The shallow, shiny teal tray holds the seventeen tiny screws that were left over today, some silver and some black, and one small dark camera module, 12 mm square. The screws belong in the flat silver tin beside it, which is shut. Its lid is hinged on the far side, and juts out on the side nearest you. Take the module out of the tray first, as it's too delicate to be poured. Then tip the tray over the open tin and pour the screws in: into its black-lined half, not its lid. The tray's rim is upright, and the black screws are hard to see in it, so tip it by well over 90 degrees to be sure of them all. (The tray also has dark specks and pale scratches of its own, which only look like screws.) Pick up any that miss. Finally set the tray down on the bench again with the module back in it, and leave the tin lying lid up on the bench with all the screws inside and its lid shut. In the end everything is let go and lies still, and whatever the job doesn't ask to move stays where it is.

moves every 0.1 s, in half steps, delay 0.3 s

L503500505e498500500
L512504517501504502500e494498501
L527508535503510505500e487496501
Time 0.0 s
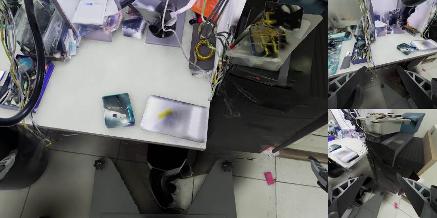C570 R600669285469559575593502538083e566648182 L398665286529559575593500464083e433649184

L544512549504514507500e479494501
L562516560506518508500e475492502
L581520566506520508500e470492503
L597522566509522506500e466490504
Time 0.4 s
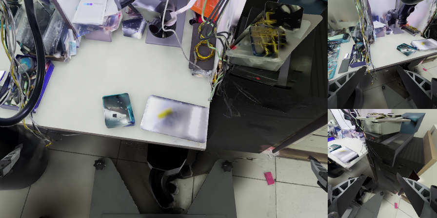C570 R600669285469559575593502538083e566648182 L404667294531558575591505458083e430648184

L615524562509524504500e464486504
L630530551508524502500e462486505
L641532537508524500500e462484505
L650536519507522496500e462482505
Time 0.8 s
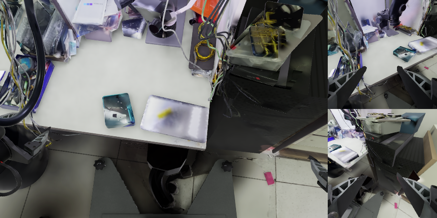C570 R600669285469559575593502538083e566648182 L420671307538554575585512448083e425647185

L652538501504522493500e462480505
L648538482500520492500e464480506
L639536467500516490500e466480504
L630536453496512489500e469478503
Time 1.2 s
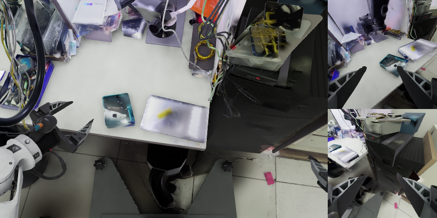C570 R600669285469559575593502538083e566648182 L449677313550549572577514437083e417643186

L615538441492510490500e470480503
L597532437492508490500e472480504
L578530438492506490500e477482503
L560524444494506492500e483486502
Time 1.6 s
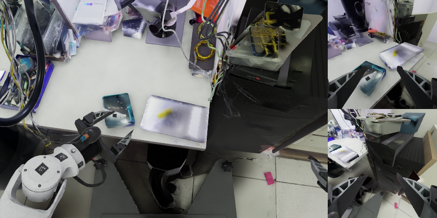C570 R600669285469559575593502538083e566648182 L477685304559546567572507431083e410639187

L543518457493504494500e487490501
L525510473e491494502
L511504488e496496501
L503500497
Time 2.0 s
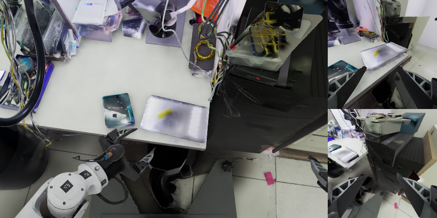C570 R600669285469559575593502538083e566648182 L488689295563545563571500429083e407637188

hold
hold
hold
L505508503500500500485
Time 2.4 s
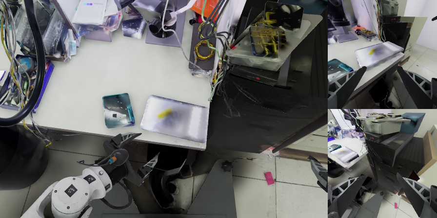C570 R600669285469559575593502538083e566648182 L489689294563545563570500429083e407637188

L508514508500500500485
L511516513500498500473
L513516513500498500480
L515520514500500500471
L513520515502500500480
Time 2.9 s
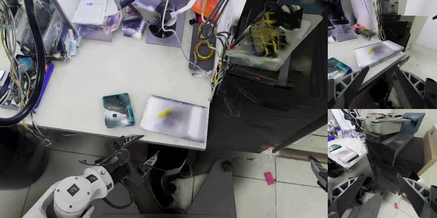C570 R600669285469559575593502538083e566648182 L490692295563546563571500429055e408639190

L513518515502500500472
L515518516500500500481
L515516524500500498478
L515516532500500498486
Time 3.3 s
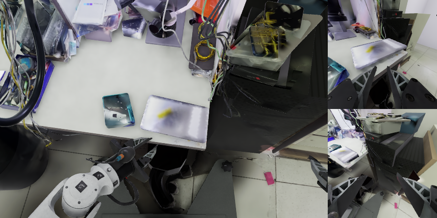C570 R600669285469559575593502538083e566648182 L493697298563546563571500429018e411643192

L512510536
L512504536
L507486522
L504472509
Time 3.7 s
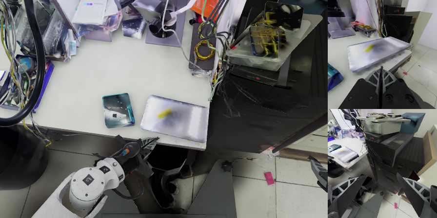C570 R600669285469559575593502538083e566648182 L495700303563546563571499429000e414646196

L503448507
L500432508
L505420522
L508418535
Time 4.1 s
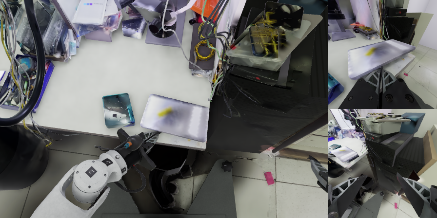C570 R600669285469559575593502538083e566648182 L496693305563546563571499429000e414648198

L512418554
L515424565
L519436578
L521446585
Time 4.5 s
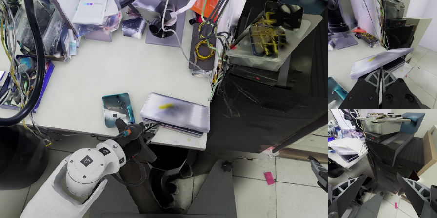C570 R600669285469559575593502538083e566648182 L498679312563547562571499429000e415650205

L522466591
L523480594
L517492574
L514496553
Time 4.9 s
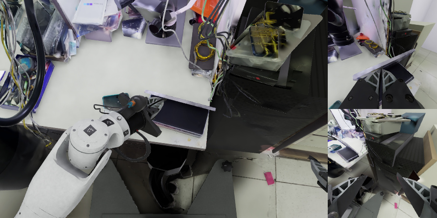C570 R600669285469559575593502538083e566648182 L501672327563546563571499429000e419653217

L508498527
L504496509
L501496502
hold
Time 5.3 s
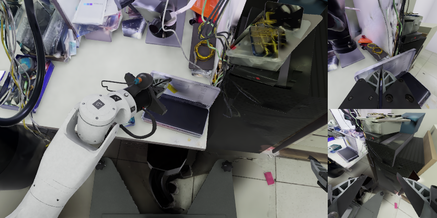C570 R600669285469559575593502538083e566648182 L503671338563546563571499430000e423655227

hold
L499496487500500500514
L496494472500500500506
L479498450500496502500
L466504434497490503500
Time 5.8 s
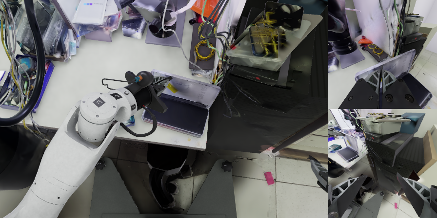C570 R600669285469559575593502538083e566648182 L504670337563545563571500429003e423655226

L450522443495478503506
L436536456493468504507
L419550460489456504513
L409556460489448504510
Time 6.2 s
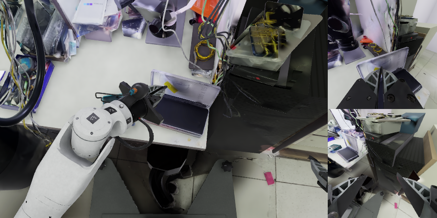C570 R600669285469559575593502538083e566648182 L495671327554547570579501438006e422654212

L405562457487446503514
L405560457485446501510
L415552461488450499514
L423546468490456500510
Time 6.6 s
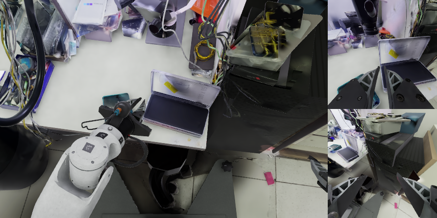C570 R600669285469559575593502538083e566648182 L478680321528552581594501467021e429653196

L448534475492470500505e533492473
L467524484494482499500
L485512492496492499500
L495506497
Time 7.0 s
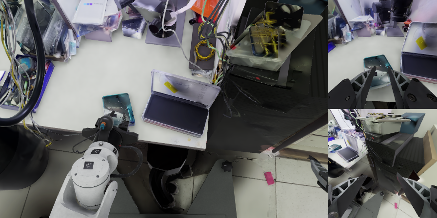C570 R600669285469559575593502538083e566648182 L462689315502558582600501497035e439652186

hold
hold
hold
L499510504500500500486
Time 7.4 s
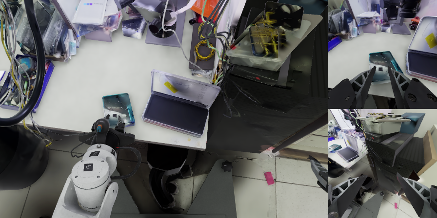C570 R600669285469559575593502538083e566648182 L460690315499559581600500501035e440651184

L499520512500500500486
L501522513500500500492
L500518508
L501516504
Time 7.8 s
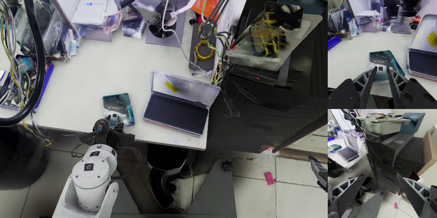C570 R600669285469559575593502538083e566648182 L460692315499559580600501501022e440652185

L501514504
L501506502502500499487
L502502500500500498487
L500502498500500500494
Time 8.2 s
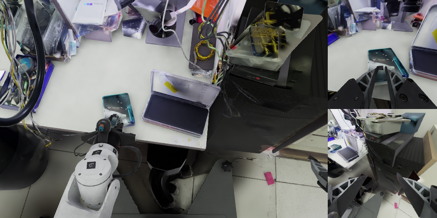C570 R600669285469559575593502538083e566648182 L460696316499559581600500501021e441652186

hold
hold
hold
L500490498
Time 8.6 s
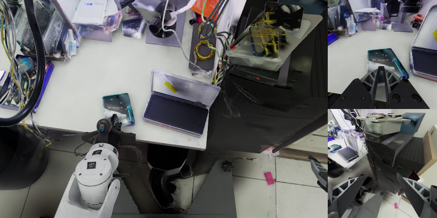C570 R600669285469559575593502538083e566648182 L460696317499559581600500501011e441652186

L500478500
L500468502
L500468502
L500480502
L500492500
hold
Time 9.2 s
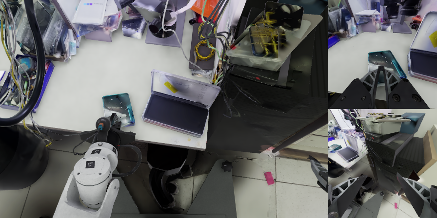C570 R600669285469559575593502538083e566648182 L460691317499559581600500501011e441652186

hold
L486498509
L474498516
L447496533
L428496545
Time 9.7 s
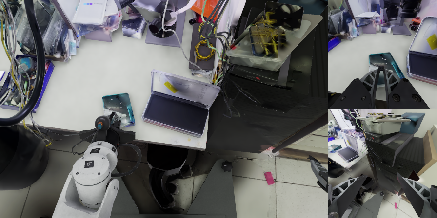C570 R600669285469559575593502538083e566648182 L460690317500559581600500501011e440653187

L418496551
L420498551
L440520537
L457538527
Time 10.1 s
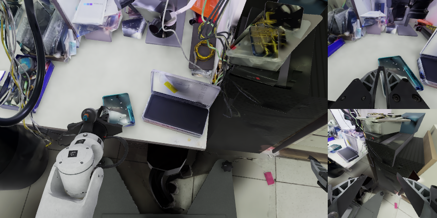C570 R600669285469559575593502538083e566648182 L448691324500559581600499501011e436654192

L480544514
L490536508
L499524504
L501516502
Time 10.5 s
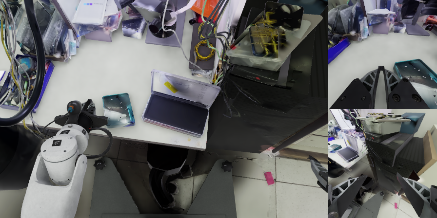C570 R600669285469559575593502538083e566648182 L438698329499559581600500501011e432655196

L501506504500502500514
L501500502500502500514
L500498502500500500508
hold
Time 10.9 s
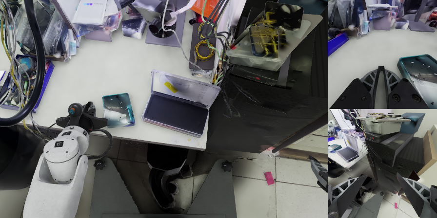C570 R600669285469559575593502538083e566648182 L439701329500559581600500501015e432655197

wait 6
L499482496
L500464492
L511454478504494501506
L524450467508490502506
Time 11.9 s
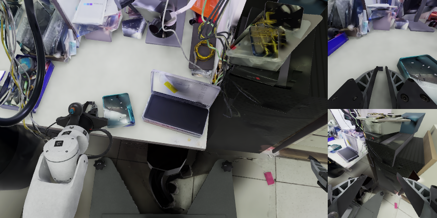C570 R600669285469559575593502538083e566648182 L439699329500559581600500501024e432655196

L555462449512482501500
L572470439515474499500
L571488445509480496500
L548494462507488497500
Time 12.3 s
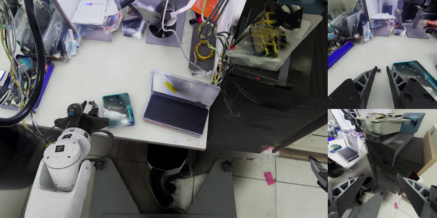C570 R600669285469559575593502538083e566648182 L442689324490553584599502510029e437653190

L521500480
L508504492
hold
hold
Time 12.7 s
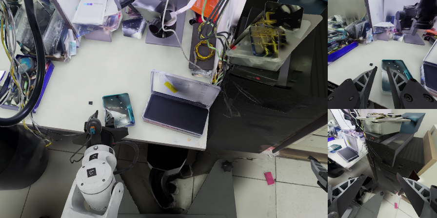C570 R600669285469559575593502538083e566648182 L453687316483548586598500520029e447651183

L496514509500500500484
L493526521500500500484
L494532523500498500491
L496530518
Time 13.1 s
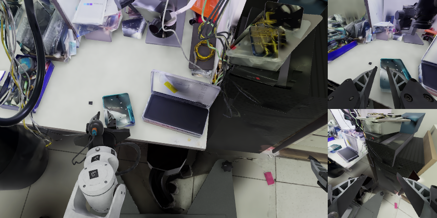C570 R600669285469559575593502538083e566648182 L452688317483548586598500520022e448651183

L500526510
L499518506
L500510502
L500506502
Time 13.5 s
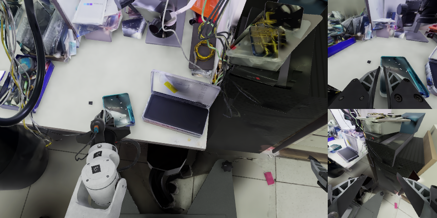C570 R600669285469559575593502538083e566648182 L451695320482549585598500521014e448653186

L500502502500500500487
L500502500500500500487
hold
hold
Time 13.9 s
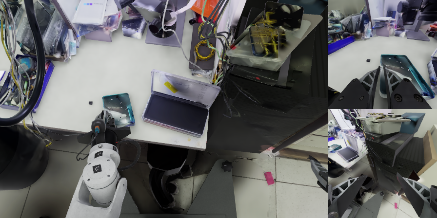C570 R600669285469559575593502538083e566648182 L451696320482548586598500521003e448653187

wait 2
L500494500
L500484500
L500466500
L500454500
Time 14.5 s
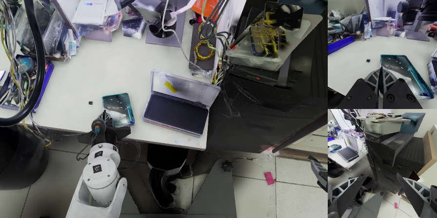C570 R600669285469559575593502538083e566648182 L452696320482548586598500521002e448653187

L500460500
L502470500
L502484500
L502494500
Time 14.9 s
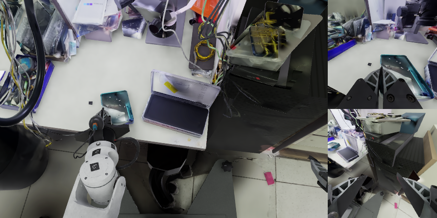C570 R600669285469559575593502538083e566648182 L451689320482548585598500521002e448653186

hold
hold
hold
hold
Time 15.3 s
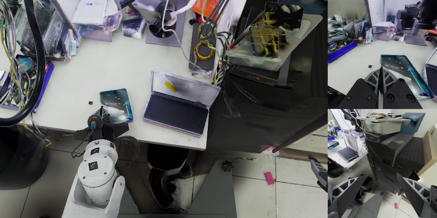C570 R600669285469559575593502538083e566648182 L451687320482549585598500521002e447653186

L506494499500508500499
L512490501500514500499
L522488503500528502499
L534484504500540502499
L540484505499550506499
L547488509498554508499
L548484513497556512499
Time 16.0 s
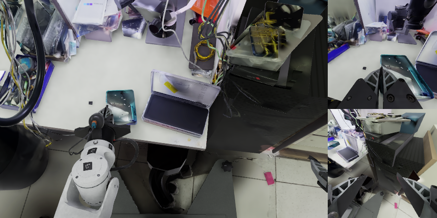C570 R600669285469559575593502538083e566648182 L457685321499549587600499501002e439652187

L550482514496556516499
L549478518500554518499
L554476517501554521499
L554476517503552523499
